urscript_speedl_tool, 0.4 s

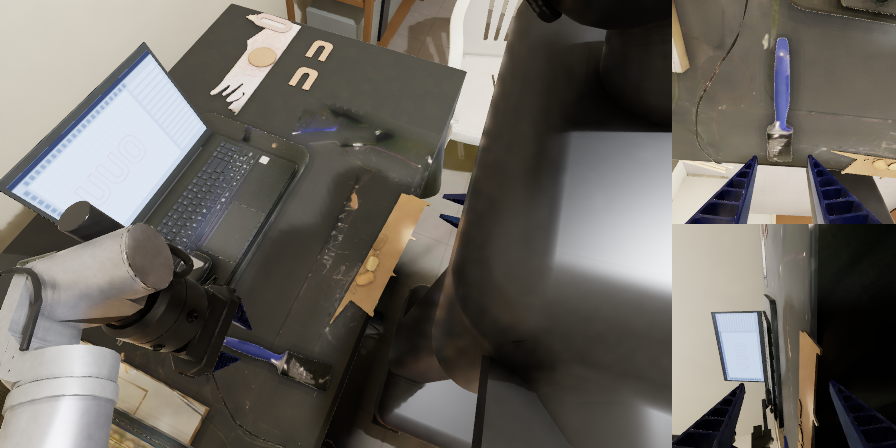R 234 657 366, -87 18 46, 16 98 -9, 72. L -152 587 81, 23 97 -6, 27 0 96, 46. Camera 698, 0 90 44, 100 0 0

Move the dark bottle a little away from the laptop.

speedl(in_tool([0.011, -0.027, -0.024, -0.04, 0.01, -0.01]), a=5) # right
rq_move(76) # right
speedl(in_tool([-0.008, 0.003, -0.049, -0.01, 0.01, 0.01]), a=5) # left
rq_move(140) # left
